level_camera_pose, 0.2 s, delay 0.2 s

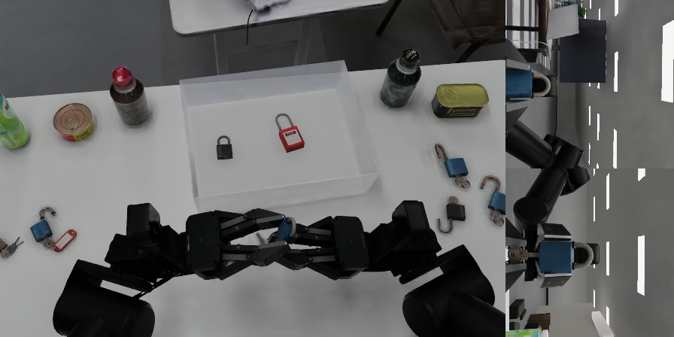R 40 682 249, -96 -26 -7, -7 0 100, 17. L 33 636 249, 96 -26 7, 8 1 -100, 30. Camera 870, 0 88 48, 100 0 0
R510670312404474493493500600017 L508659312596474507508501400030

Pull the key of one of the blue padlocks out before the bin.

R510678313403475492492500600003 L507660314597480515516500401018
